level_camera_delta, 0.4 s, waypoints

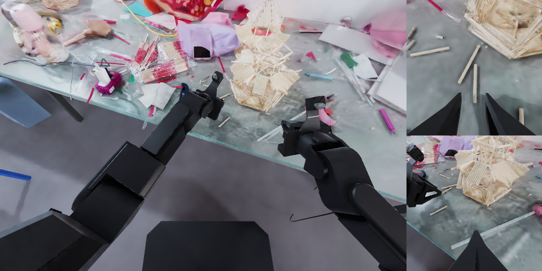R 216 399 267, -16 49 86, 98 0 18, 0. L 47 512 428, 41 69 60, 82 -1 -57, 29. Base. Camera 538, 0 87 50, 100 0 0

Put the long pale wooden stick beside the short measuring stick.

R500500500500500500500 L506513508500500500501 B500500500
